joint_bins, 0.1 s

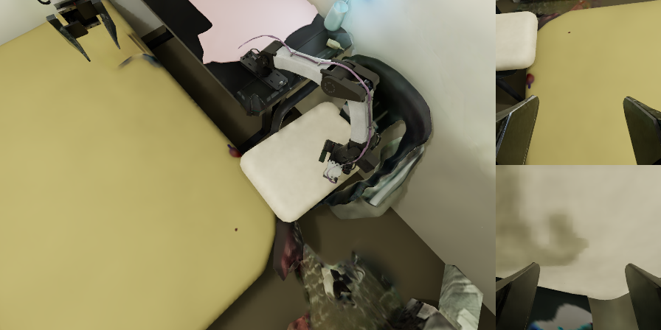R joints -93 155 104 -41 0 71, 6 -803 150, 0 5 -100, -27 96 4, 87. L joints -144 114 85 14 -36 -7, -404 -49 518, -29 -94 -20, -96 30 -2, 86. Camera -538 -662 1111, 25 11 -96, 65 -76 8

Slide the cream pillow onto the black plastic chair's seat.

126 121 127 122 128 126 255 128 128 128 128 128 128 254
